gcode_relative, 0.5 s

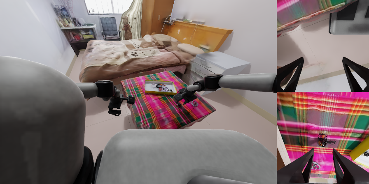R 410 -279 63, 0 1 -100, 91 42 1, 45. L 334 181 80, -4 -1 -100, -100 -1 4, 89. Base. Camera 68 57 535, 68 -1 -73, 0 -100 1

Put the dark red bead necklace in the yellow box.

T1 G91 G1 X-2.3 Y-4.2 Z-6.6 A-0.9 B0.2 C2.0 S45.7
T2 G91 G1 X0.0 Y0.0 Z0.0 A0.0 B0.0 C0.0 S89.2
